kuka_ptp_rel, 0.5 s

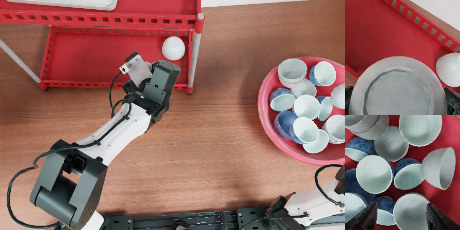R joints -49 104 96 -74 -24 -53, 296 -475 205, 38 16 -91, 13 -98 -12, 45. L joints -33 101 63 -10 -38 -54, 426 99 142, 77 23 -60, 46 -85 26, 78. Camera 33 38 899, 33 -2 -95, -6 -100 0

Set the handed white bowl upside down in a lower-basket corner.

R: PTP_REL {A1 -0.70, A2 10.10, A3 11.20, A4 -6.81, A5 0.02, A6 1.61}
R: GRIP(46.3)
L: PTP_REL {A1 20.83, A2 12.24, A3 17.72, A4 -2.56, A5 16.92, A6 16.82}
L: GRIP(36.9)
